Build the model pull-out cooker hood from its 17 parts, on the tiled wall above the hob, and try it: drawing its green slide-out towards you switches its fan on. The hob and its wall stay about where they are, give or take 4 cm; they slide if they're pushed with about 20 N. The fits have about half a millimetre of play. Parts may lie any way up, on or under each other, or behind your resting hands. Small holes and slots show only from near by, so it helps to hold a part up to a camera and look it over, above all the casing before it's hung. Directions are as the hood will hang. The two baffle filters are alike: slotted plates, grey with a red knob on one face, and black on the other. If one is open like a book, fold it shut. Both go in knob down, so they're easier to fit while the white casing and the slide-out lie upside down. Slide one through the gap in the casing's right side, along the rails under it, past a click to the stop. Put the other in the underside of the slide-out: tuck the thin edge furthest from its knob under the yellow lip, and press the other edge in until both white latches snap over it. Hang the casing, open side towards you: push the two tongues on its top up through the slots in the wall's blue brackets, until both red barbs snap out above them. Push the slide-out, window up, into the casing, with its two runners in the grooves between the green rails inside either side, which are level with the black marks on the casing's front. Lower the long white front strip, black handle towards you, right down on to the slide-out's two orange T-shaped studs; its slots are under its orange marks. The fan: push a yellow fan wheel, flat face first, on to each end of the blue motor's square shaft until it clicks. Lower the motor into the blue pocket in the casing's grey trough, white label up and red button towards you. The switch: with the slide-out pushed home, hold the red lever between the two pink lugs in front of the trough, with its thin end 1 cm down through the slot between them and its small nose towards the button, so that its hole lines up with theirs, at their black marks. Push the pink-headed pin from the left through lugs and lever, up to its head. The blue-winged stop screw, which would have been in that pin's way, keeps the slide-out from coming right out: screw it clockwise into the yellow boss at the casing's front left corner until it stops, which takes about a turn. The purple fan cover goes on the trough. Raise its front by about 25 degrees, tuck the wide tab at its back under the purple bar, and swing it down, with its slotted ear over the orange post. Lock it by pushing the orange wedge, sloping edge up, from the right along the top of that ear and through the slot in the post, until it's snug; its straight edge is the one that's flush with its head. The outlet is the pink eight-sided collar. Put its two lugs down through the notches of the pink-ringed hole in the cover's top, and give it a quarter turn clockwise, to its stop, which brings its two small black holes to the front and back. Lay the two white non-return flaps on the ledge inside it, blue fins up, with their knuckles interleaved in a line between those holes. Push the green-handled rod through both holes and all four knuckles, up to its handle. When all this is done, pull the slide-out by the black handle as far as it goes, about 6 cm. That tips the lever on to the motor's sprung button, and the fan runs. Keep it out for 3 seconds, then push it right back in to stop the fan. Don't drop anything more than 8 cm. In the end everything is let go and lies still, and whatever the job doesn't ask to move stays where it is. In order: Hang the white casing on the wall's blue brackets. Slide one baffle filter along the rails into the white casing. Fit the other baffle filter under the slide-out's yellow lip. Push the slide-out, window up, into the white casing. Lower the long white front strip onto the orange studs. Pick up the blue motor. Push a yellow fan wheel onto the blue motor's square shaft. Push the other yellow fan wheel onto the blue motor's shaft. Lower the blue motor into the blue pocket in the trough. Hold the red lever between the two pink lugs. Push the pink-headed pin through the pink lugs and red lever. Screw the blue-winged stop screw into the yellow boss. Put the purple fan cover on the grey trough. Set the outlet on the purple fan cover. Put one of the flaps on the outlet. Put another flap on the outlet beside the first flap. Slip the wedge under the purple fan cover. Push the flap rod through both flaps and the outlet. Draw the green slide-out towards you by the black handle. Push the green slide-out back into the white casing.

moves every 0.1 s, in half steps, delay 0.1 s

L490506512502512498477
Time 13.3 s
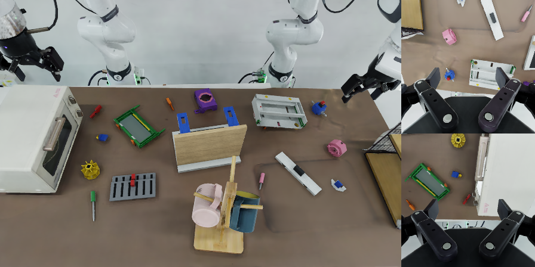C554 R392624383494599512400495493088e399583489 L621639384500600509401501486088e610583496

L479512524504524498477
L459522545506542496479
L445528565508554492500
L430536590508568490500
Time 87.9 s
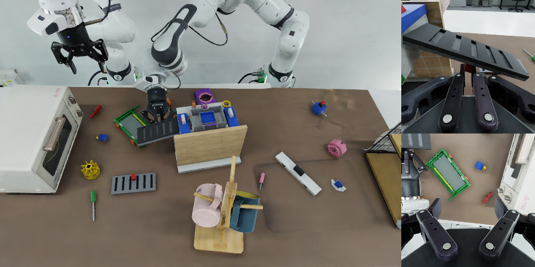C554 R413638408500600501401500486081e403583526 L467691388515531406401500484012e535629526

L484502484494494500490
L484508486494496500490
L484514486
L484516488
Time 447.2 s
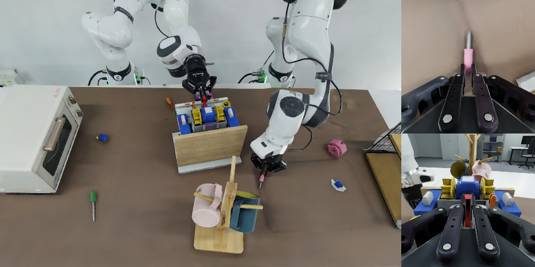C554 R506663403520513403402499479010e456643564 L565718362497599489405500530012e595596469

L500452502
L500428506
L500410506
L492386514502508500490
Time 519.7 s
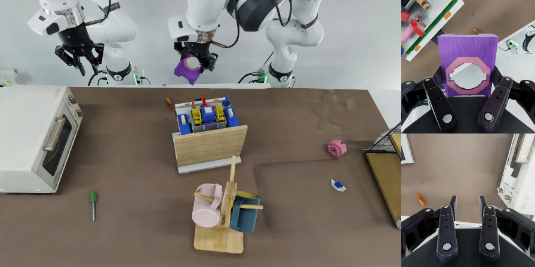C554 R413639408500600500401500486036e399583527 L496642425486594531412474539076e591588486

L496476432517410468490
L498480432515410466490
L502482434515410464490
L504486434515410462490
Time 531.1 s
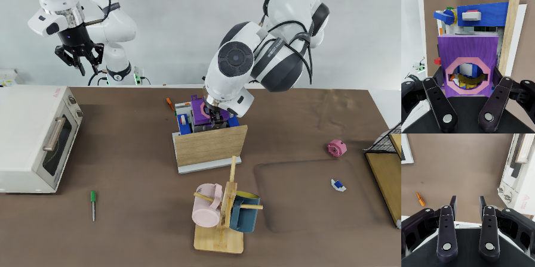C554 R413639408500600500401500486036e399583527 L511658389491591540519541411076e581609458

L498502488
L500502488
L500504490
L500504490
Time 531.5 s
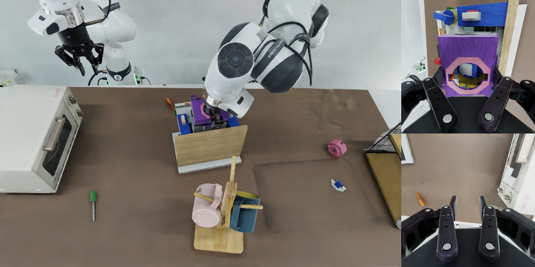C554 R413639408500600500401500486036e399583527 L511658389491591541519542411076e581610457

L500504490
L500504490
L500504490
L500504490
L500504490
L500504490
L500504490
L500504490
L500504490
L500504490
L500504492
L500502492
L500502492
L500502494
L498500498
L496498502
L496496506
L494496506
L494496506
L494496506
L494496504
L494496504
L494496504
L494496504
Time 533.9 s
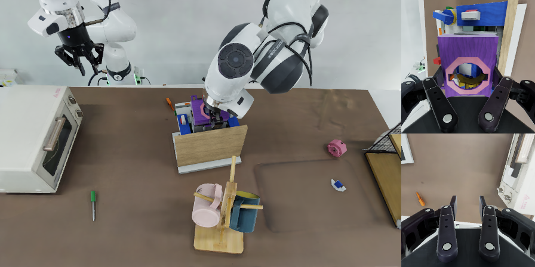C554 R413639408500600500401500486036e399583527 L510658388491591540519541411076e581610457

L496496506
L496496506
L496496506
L498496508
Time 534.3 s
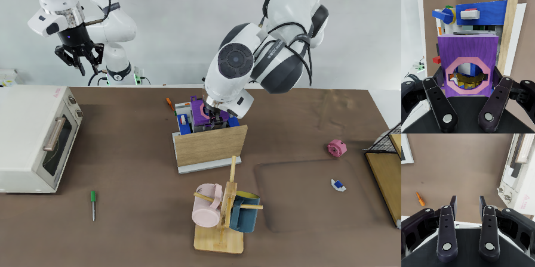C554 R413639408500600500401500486036e399583527 L510658388491591540519541411076e581610457

L498496508
L498496508
L498496508
L498496508
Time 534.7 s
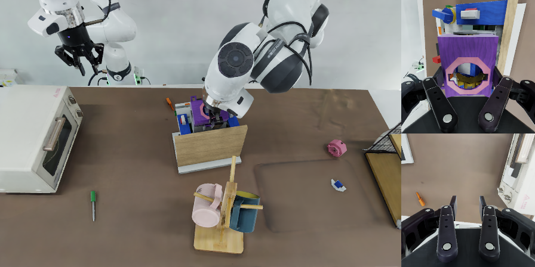C554 R413639408500600500401500486036e399583527 L510658388491591540520541411076e581610458

L498496506
L498496506
L500496504
hold
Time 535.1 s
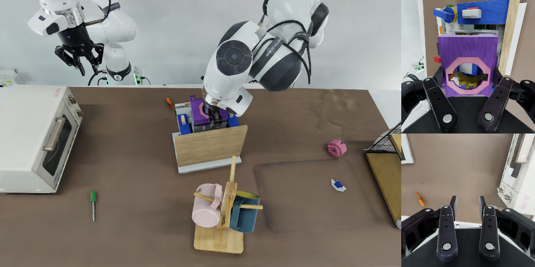C554 R413639408500600500401500486036e399583527 L509658389491592539519540410076e581609458

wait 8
L504498500
L504498500
L504500498
hold
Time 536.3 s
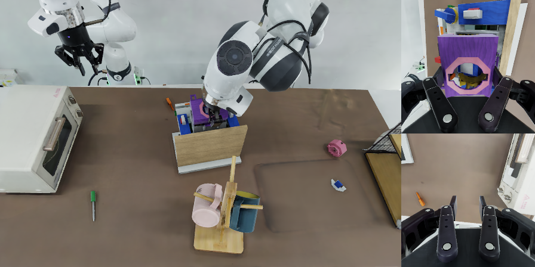C554 R413639408500600500401500486036e399583527 L510657389491591540519541411076e581609458

hold
L500500496
L500502494
L500502494
L500502492
L500502492
L500504490
L500504490
L500504488
L500506486
L500506486
L500506486
L500506486
L500506486
L498506488
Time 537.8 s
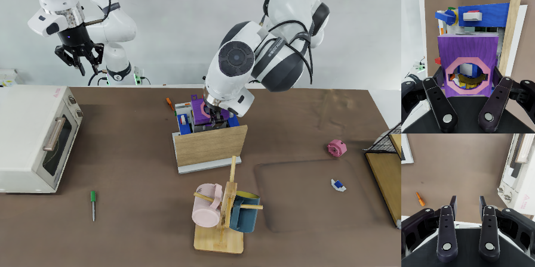C554 R413639408500600500401500486036e399583527 L511657389491591540520541411076e581609458

L498506488
L496506490
L498506490
L498506492
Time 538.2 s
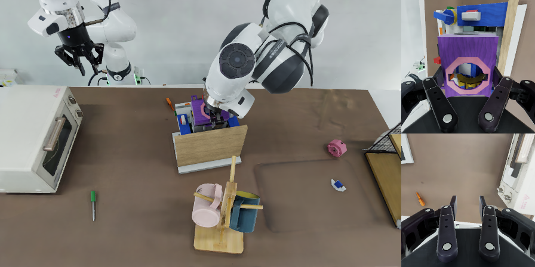C554 R413639408500600500401500486036e399583527 L511658388490591541520542411076e581610457

L500504496
hold
hold
hold
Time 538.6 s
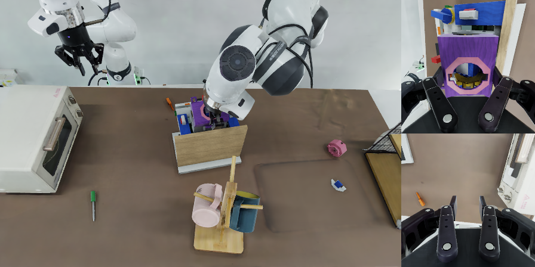C554 R413639408500600500401500486036e399583527 L510658387490591541520542411076e580611456

hold
L500496500
L502494500500502500490
L502494500
L502494502
L502496504498502498490
L502496506494502498490
L500498506490500498490
L500498508488500496490
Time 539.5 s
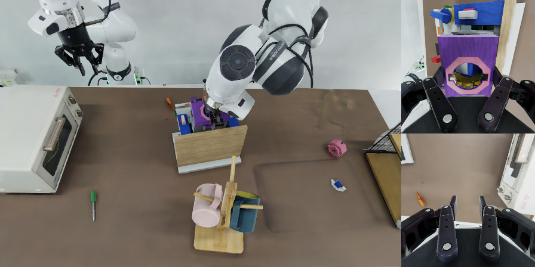C554 R413639408500600500401500486036e399583527 L510658387490591540519541411076e580611457

L500498510486500496490
L500498510484500498490
L500498510484500498490
L500498510484500498490
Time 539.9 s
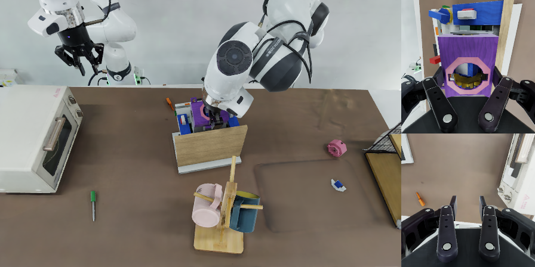C554 R413639408500600500401500486036e399583527 L510658387492593537520538409076e581609459

L500498510486500498490
L500500512486500498490
L500500512486500498490
L500500512486500498490
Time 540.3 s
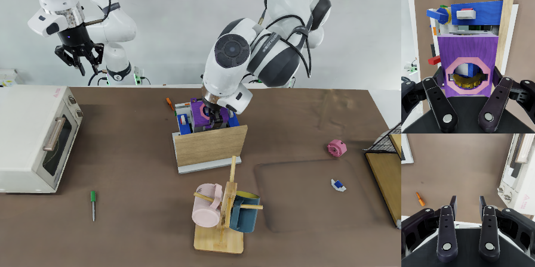C554 R413639408500600500401500486036e399583527 L510659387493594533520534408076e582605462

L500500512486500498490
L500500512486500500490
L500502512486500500490
L500502512486500500490
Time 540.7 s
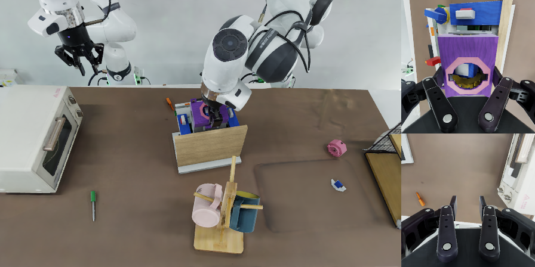C554 R413639408500600500401500486036e399583527 L510659387494596528520529407076e583603465

L500502510488500498490
L500500510490500498490
L500500510492500500490
L500500510494500500490
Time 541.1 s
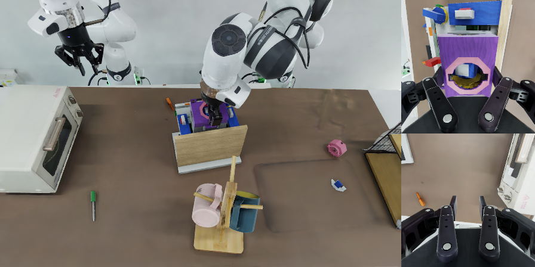C554 R413639408500600500401500486036e399583527 L510659388494596526520526406076e583601467

L500500510494500500490
L500500510
L500500508
L500498508
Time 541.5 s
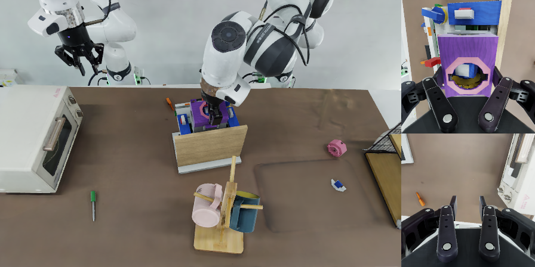C554 R413639408500600500401500486036e399583527 L510660388494597523521524405076e584599468

L500498508
L502498506
hold
hold
